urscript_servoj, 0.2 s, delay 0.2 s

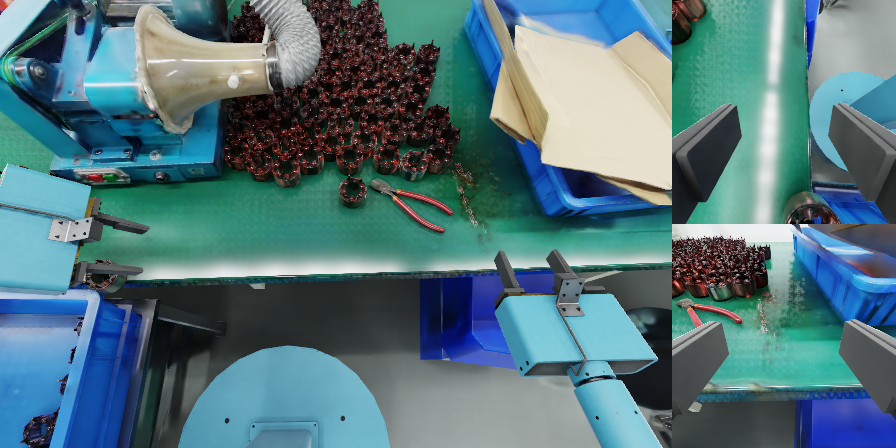R joints 68 -89 75 115 -31 -29 -152, 373 -417 82, 92 1 -38, 1 -100 0, 72. L joints -108 -68 139 -121 -48 77 26, 399 162 83, 4 -64 -76, -100 -5 -1, 57. Camera 248 -126 550, 37 -2 -93, -2 -100 1
servoj([1.1837, -1.5530, 1.3095, 2.0109, -0.5328, -0.5045, -2.6524]) # right
rq_move(0) # right
servoj([-1.8804, -1.1839, 2.4182, -2.1116, -0.8401, 1.3462, 0.4574]) # left
rq_move(55) # left

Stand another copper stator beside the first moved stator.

servoj([-1.8641, -1.0182, 2.3284, -2.1145, -1.0699, 1.3330, 0.6902]) # left
rq_move(56) # left
